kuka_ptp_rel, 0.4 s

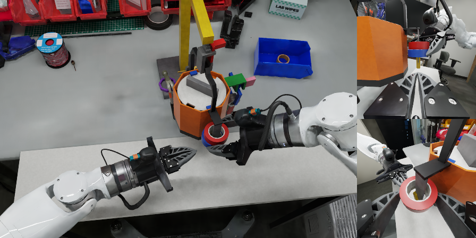R joints 7 -13 8 -119 82 48 37, 379 -57 202, 21 77 -61, 92 -37 -14, 58. L joints -8 -11 34 -125 -81 -17 -26, 361 -9 156, 31 -95 -5, -94 -31 11, 0. Camera 94 51 899, 44 -4 -90, -8 -100 0

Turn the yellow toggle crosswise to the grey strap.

R: PTP_REL {A1 1.52, A2 -1.03, A3 1.02, A4 1.20, A5 0.83, A6 2.05, A7 0.64}
R: GRIP(17.3)
L: PTP_REL {A1 0.32, A2 -1.68, A3 -0.05, A4 -0.01, A5 -0.08, A6 -0.48, A7 1.59}
